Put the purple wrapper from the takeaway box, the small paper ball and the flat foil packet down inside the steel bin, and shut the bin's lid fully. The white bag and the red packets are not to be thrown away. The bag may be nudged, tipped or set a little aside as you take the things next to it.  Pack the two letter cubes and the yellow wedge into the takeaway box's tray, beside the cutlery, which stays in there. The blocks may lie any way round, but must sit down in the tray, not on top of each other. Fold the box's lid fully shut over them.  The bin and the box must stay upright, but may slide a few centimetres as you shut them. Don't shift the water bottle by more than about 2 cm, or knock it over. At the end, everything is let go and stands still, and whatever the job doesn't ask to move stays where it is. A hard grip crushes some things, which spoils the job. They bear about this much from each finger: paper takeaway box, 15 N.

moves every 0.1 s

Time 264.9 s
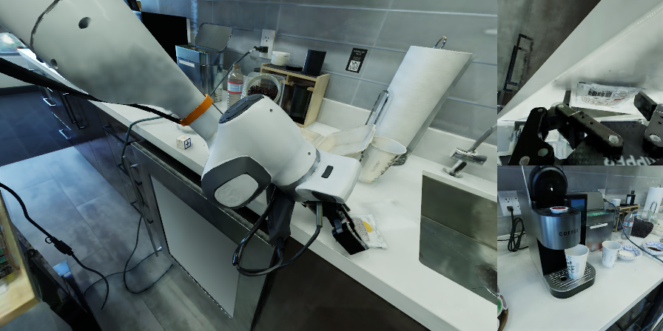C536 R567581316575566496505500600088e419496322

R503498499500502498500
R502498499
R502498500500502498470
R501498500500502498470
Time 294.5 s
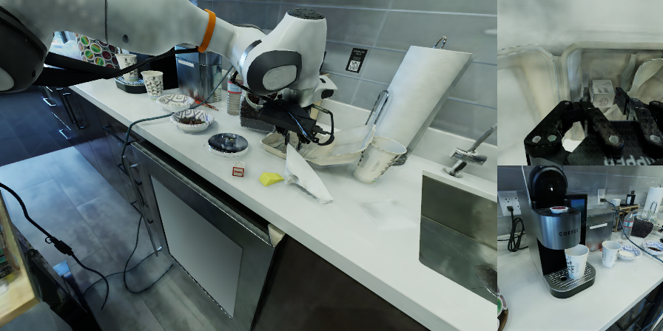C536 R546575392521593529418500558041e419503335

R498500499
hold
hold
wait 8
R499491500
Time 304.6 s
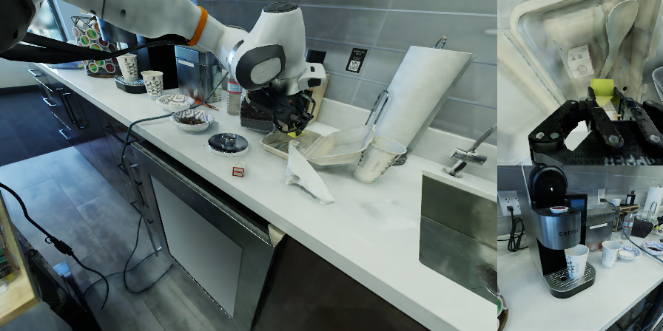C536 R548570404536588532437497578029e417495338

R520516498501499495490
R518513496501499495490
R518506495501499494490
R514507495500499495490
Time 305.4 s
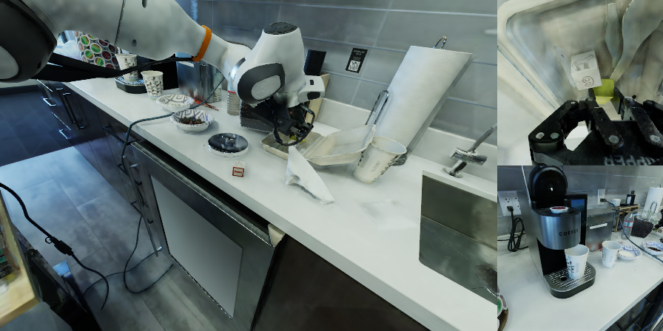C536 R551576404537587533437498578032e418503340

R509503495499498496512
R510500495500499496506
R510494496500499496500
R508494497500500497500
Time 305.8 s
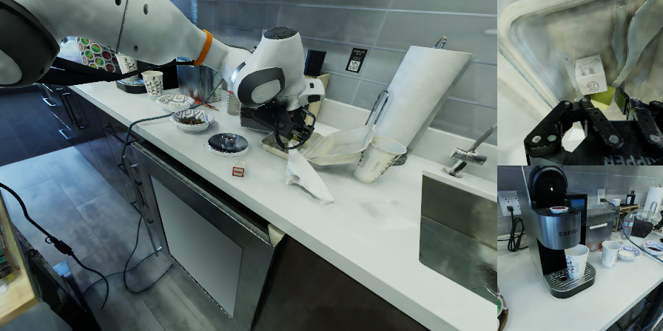C536 R552578403538587532436499577041e418505340

R506495498
R504495501
R502496502
R501496503
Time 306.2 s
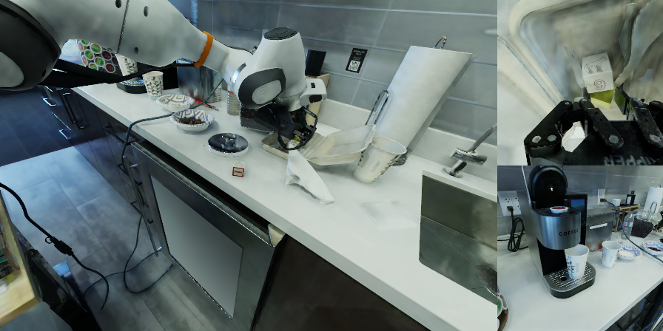C536 R553577403540586532436501577041e418505340

R500496503
R499497502
R499498501
hold
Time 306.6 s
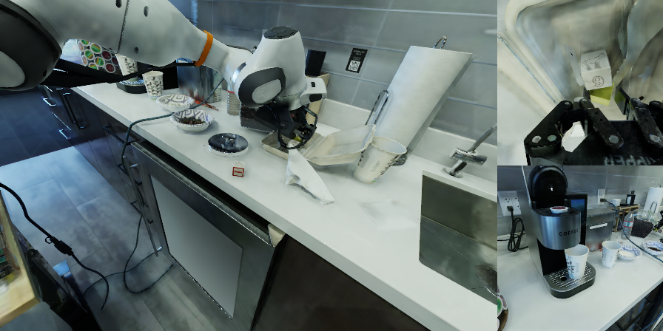C536 R553577403540586533437500577041e418506341

hold
hold
hold
R499491499
R499483499
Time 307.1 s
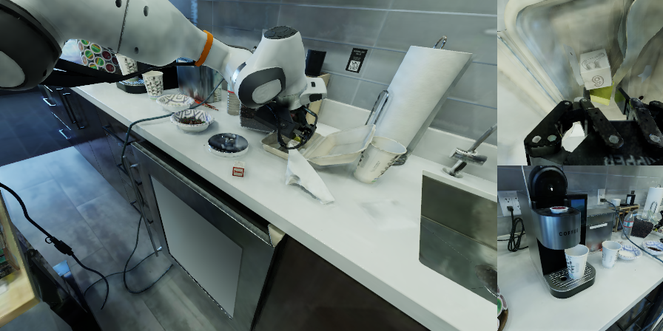C536 R553577403540586533437500577041e418506341

R497469498
R494458496
R481464489499503503513
R468475481499506505513
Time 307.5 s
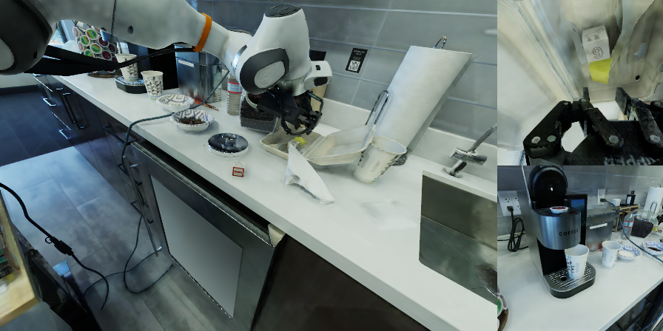C536 R555565404543584533437501578048e417498339

R450488469498511507510
R436497459497514508500
R420501447496519510500
R402509440496522514500
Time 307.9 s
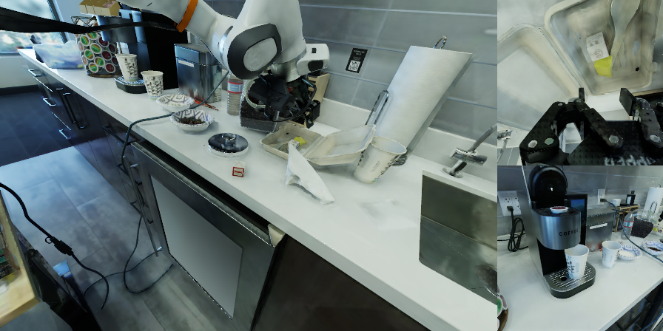C536 R550555394548583528450500587054e412479333

R387521435495526518500
R375535432495529521500
R372543431495532522500
R376539430495534520500
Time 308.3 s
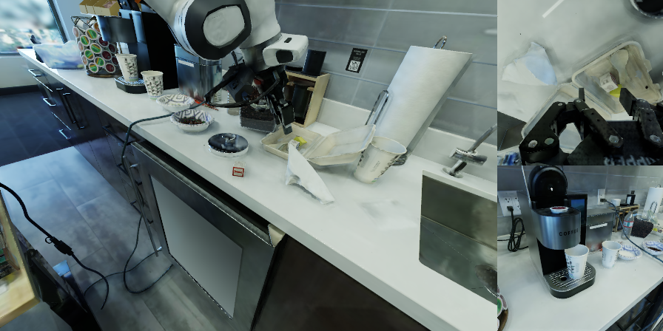C536 R528557375542590512477497597054e399458330

R395522439496531515500
R416502448497527510500
R436493462498520507500
R449493473498515506500
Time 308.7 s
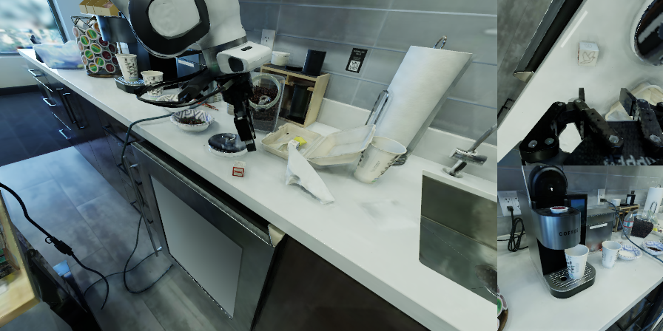C536 R509560360535594501503498600054e388447330

R462497485498509505500
R471500493498505504500
R478501498498503503500
R482502500498502503500
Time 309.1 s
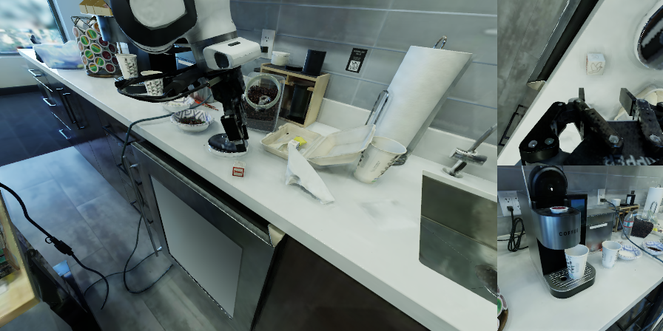C536 R505560357533594499509498600054e384444329

R484502500498501503500
R484501500498501503500
R487500500
R491499500
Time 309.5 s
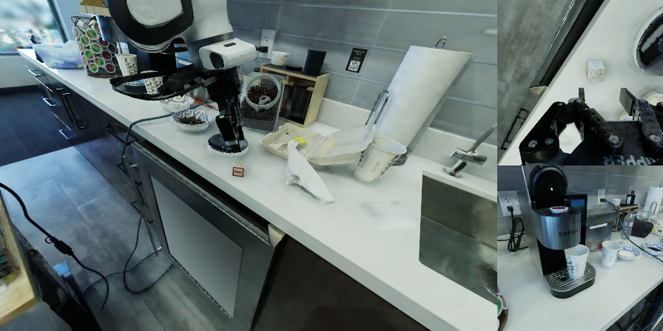C536 R502560357531595498510499599054e383444329

R495498500
R498499500
hold
hold
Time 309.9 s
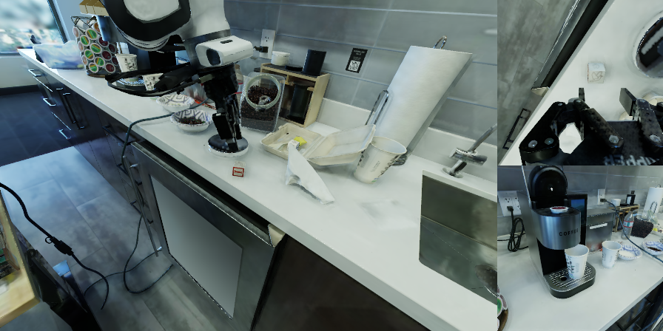C536 R500560357531595497510500600054e382443329

R502501501
R502501501
R502501501
R502501501
R502501500
R502501500
R502501500
R503510499
R505518499500502500500
R507530499
R510539499500503499500
R513540500
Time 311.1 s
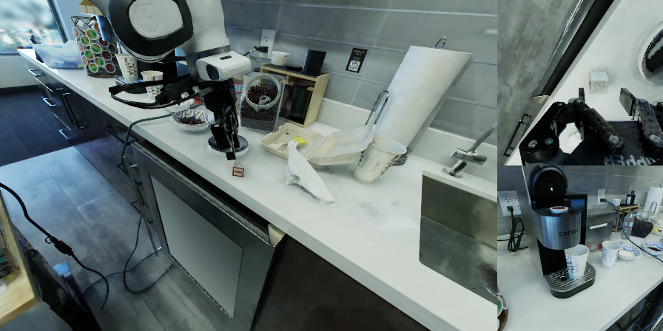C536 R499567357529596496512501599054e385445330

R515539500
R516531502
R516523503501500497500
R515513503501499497500
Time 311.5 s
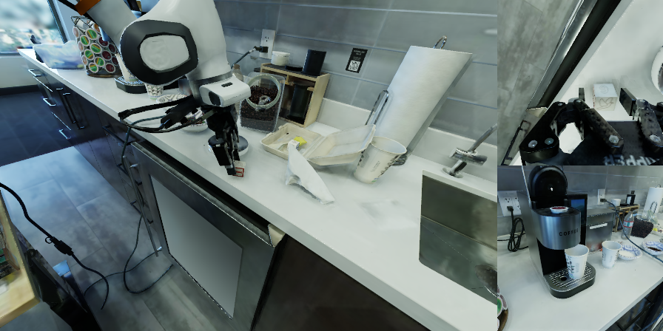C536 R500577356528596496513500599054e391449331

R514506503500499497500
R512501502500499497500
R511500502500499497500
R510500502500500497460
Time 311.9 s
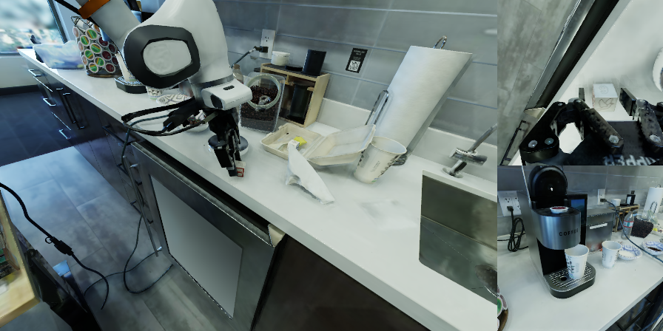C536 R501577357529596496513500599053e392450331

R510501502500500497460
R508501502500500498460
R505502501500500499460
R503501501500500499467
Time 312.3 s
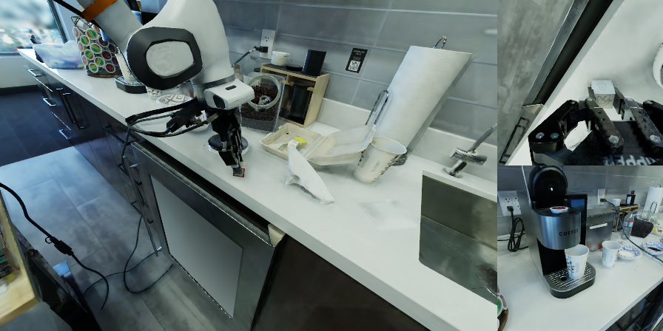C536 R503577357531595496513500599030e392451332

R501501500500500500470
R500501500500500500470
R499501500500500500470
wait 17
R497493500
R496484500
R497468503500497500490
R498452506500493500490
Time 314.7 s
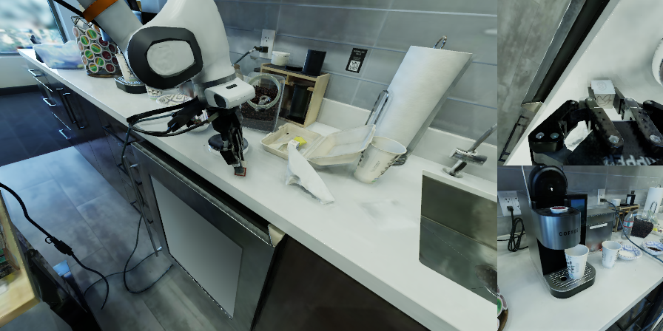C536 R504576358532595496512500599030e392451332

R508445515500480501490
R517445522500469502490
R528452527500460502490
R537460530500456502490
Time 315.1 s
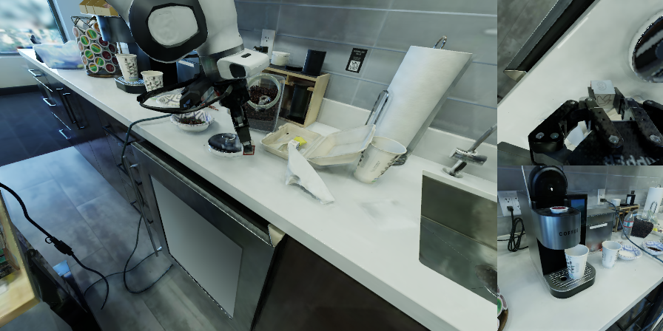C536 R508564364533594504488501599030e389448329

R545473533500453502490
R551484536501452502490
R557495536502453502490
R561502535503455502490
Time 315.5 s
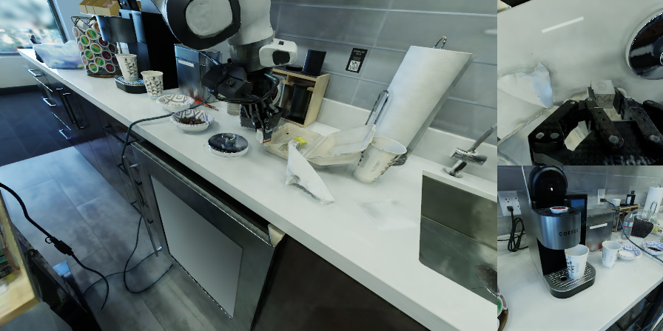C536 R520559374526595515439504579030e398457326

R558503530504464502490
R553502525505473502490
R546499521505483501490
R540496518504489501490
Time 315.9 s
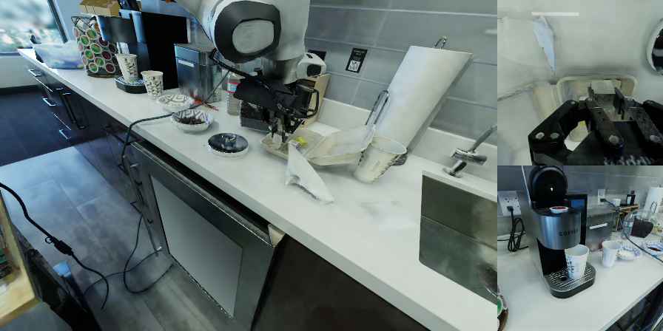C536 R532564380519596522421501562030e410472327

R534499517503493500490
R530504516502495500490
R522512510502497500490
R517518504
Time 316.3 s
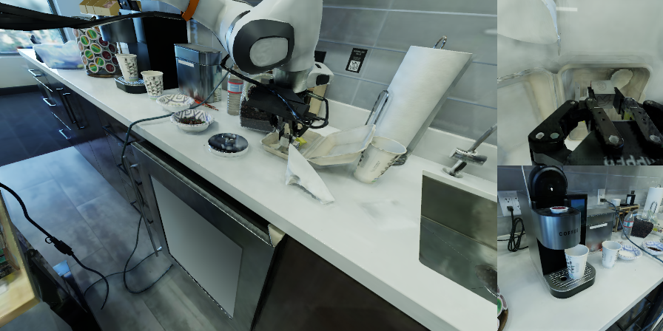C536 R538569385518595525420500560030e415484331

R512518499
R511514497
R511507498500498498490
R511502499500498497490
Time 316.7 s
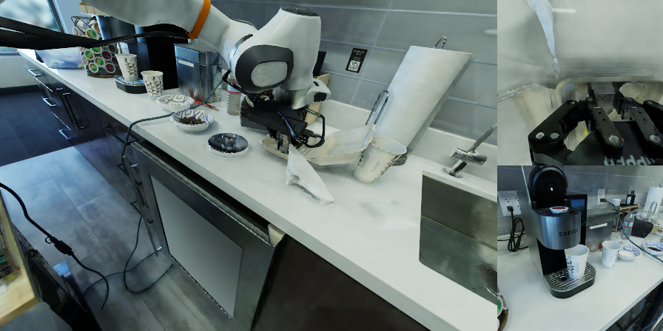C536 R538577385517595525420498560030e416489331

R509498499500497498490
R508498499500497498490
R508498498501498498514
R507498498501498498512
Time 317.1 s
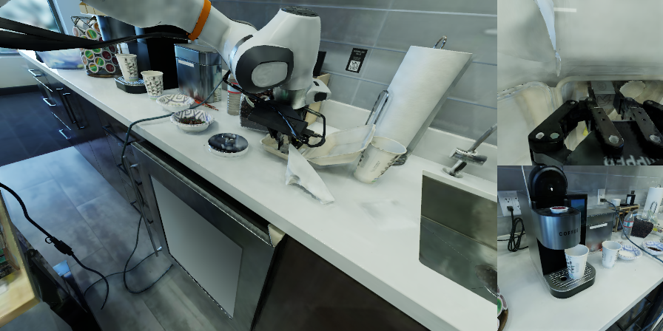C536 R539577385517595525420499559030e416490332

R507497498501498498512
R507496498501498498505
R507492498
R506490499
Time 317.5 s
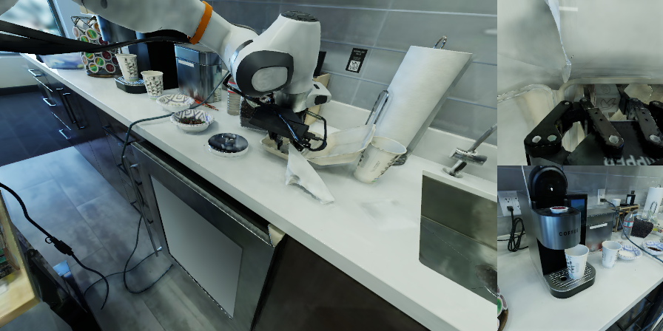C536 R540578384518595525419500558041e417491332

R504491500
R501495501
R498499502
R496501502
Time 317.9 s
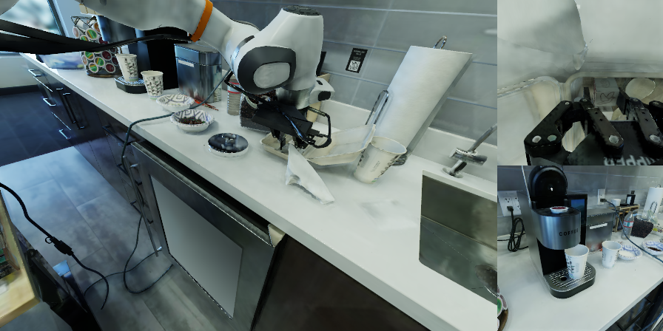C536 R541576384519595525419501558041e417491332

R496501502
R496501501
R497500501
R498500501
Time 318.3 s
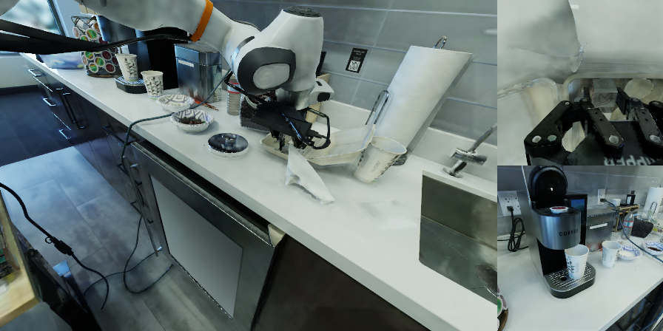C536 R541576384519595526419500558041e417491332

hold
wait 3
R500491500
R500484500
R500470499
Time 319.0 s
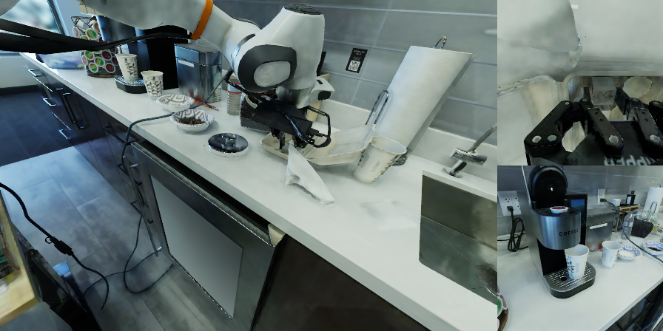C536 R541575385518595526419500558041e417491332

R499459497500502501500
R503458487504511503488
R507462478508520504488
R512471466512530506492
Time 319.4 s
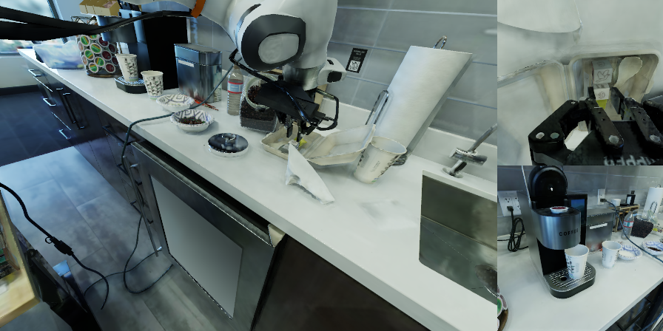C536 R543563383520593530425495566029e416487330

R515479457514536507500
R516483454515540508500
R518484454516541507500
R519484457516542507500
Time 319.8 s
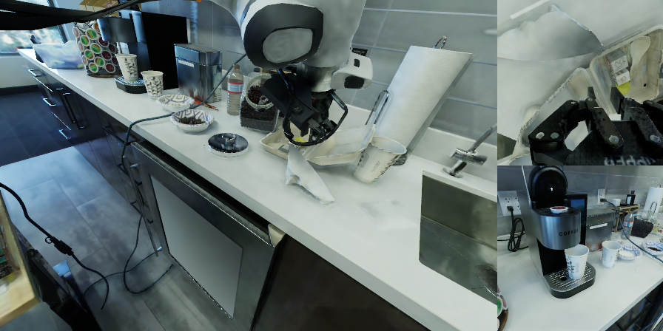C536 R549557370525589537456476586029e416486324

R519485458516542507500
R519486459515541507500
R520487460515540507500
R518490465513536506500
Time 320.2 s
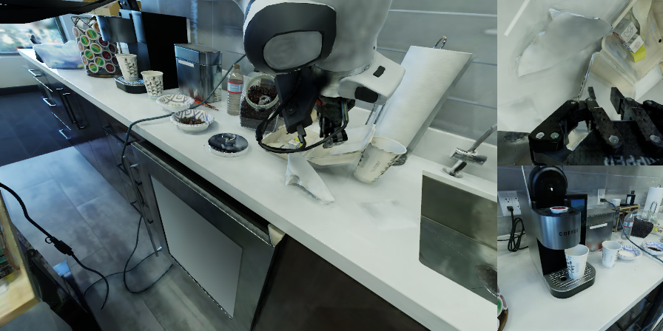C536 R556553359534585541493459591029e416485320

R518492469511532506500
R514494476508525504500
R512495481506519503500
R509497487504513501500
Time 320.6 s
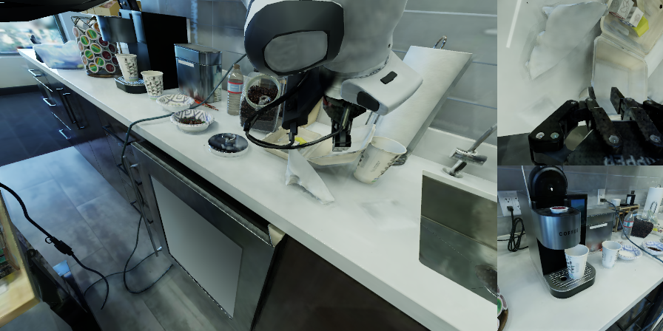C536 R559550353538583540515451586029e416486319

R507500491502509500500
R506501493501506500500
R505502493500505500500
R504502493500505500500
